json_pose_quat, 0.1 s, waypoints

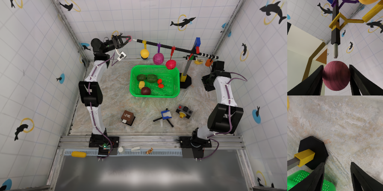R 347 -393 167, 41 -11 -91, -89 -29 -36, 37. L 509 110 430, 23 -95 20, 77 5 -64, 35. Camera -177 1 945, 50 4 -87, 1 -100 -4
{"right": {"position": [0.347, -0.393, 0.167], "rotation": [0.081, -0.778, 0.591, -0.199], "gripper": 0.037}, "left": {"position": [0.509, 0.110, 0.430], "rotation": [0.407, 0.194, 0.601, -0.660], "gripper": 0.035}}

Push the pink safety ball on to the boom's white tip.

{"right": {"position": [0.347, -0.392, 0.167], "rotation": [0.083, -0.778, 0.591, -0.196], "gripper": 0.036}, "left": {"position": [0.508, 0.104, 0.430], "rotation": [0.404, 0.197, 0.602, -0.660], "gripper": 0.029}}
